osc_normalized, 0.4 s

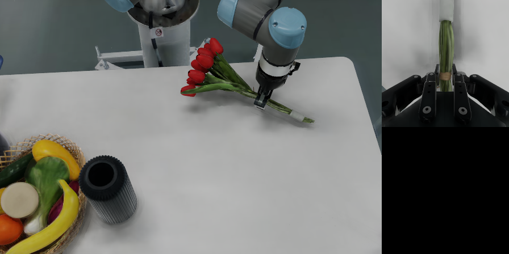R 425 -248 30, -1 0 -100, -1 -100 0, 24. Camera 486 -846 971, -19 42 -89, 91 42 0

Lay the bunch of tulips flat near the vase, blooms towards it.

[-0.002, -0.001, 0.030, 0.000, 0.000, 0.000, 1.00]
